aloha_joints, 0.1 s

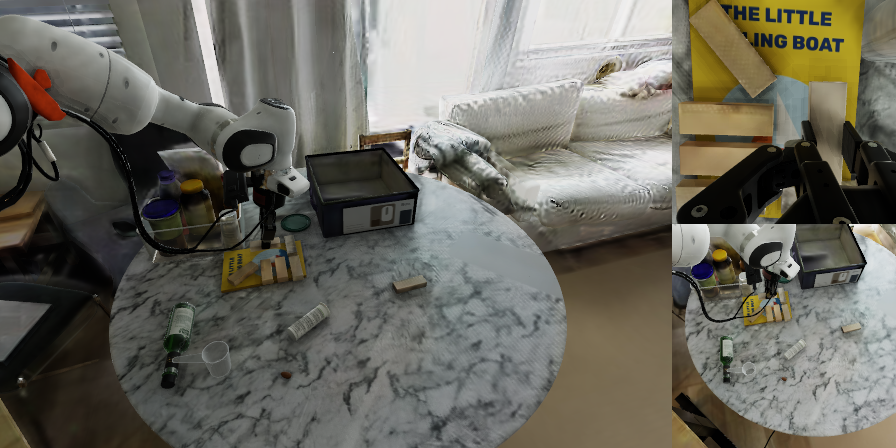R joints 5 48 -9 -78 16 117 28, 696 18 48, -15 15 -98, 63 78 2, 25. Camera 230 -571 602, 65 51 -57, 60 -80 -2
[0.095, 0.831, -0.149, -1.369, 0.276, 2.051, 0.496, 0.28]

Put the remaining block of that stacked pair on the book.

[0.105, 0.874, -0.157, -1.320, 0.273, 2.031, 0.536, 0.00]
